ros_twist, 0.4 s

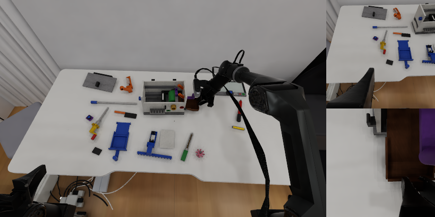R 488 -169 38, -2 34 -94, 100 3 -1, 16. L 84 305 340, 76 0 -65, -2 -100 -2, 100. Camera 22 -2 684, 54 2 -84, 3 -100 0

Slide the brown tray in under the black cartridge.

right_twist: {linear: {x: 0.004, y: -0.002, z: -0.006}, angular: {x: 0.00, y: 0.00, z: 0.00}}
right_gripper: {position: 0.000}
left_twist: {linear: {x: 0.000, y: 0.000, z: 0.000}, angular: {x: 0.00, y: 0.00, z: 0.00}}
left_gripper: {position: 0.100}
